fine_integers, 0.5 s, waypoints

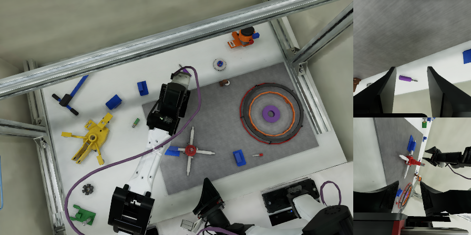R 132 -12 84, 88 27 -40, 37 16 91, 63. L 453 17 69, 55 -28 -79, 50 86 5, 50. Camera 233 70 956, 18 -5 -98, -28 -96 0
13197,-1207,8415,12647,17819,11283,6306,45337,1669,6921,6675,23997,-1655,4964

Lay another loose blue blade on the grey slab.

13202,-1224,8418,12650,17814,11284,6356,51685,8180,7693,2585,23769,-683,4872
